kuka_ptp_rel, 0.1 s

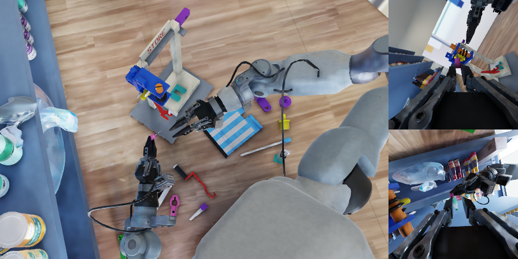R joints -36 12 -39 103 -111 -19 42, 358 -125 393, 28 94 -17, -91 32 27, 23. L joints 77 -61 3 -108 48 -15 -8, 391 -63 385, 66 -75 6, -34 -36 -87, 12. Camera 116 44 1433, 19 -20 -96, -72 -69 0

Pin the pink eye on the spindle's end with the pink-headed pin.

R: PTP_REL {A1 -1.29, A2 1.80, A3 -0.44, A4 -2.29, A5 0.28, A6 -3.90, A7 0.02}
R: GRIP(23.7)
L: PTP_REL {A1 -3.10, A2 -1.26, A3 0.66, A4 4.50, A5 2.29, A6 -2.71, A7 -2.45}
L: GRIP(0.0)
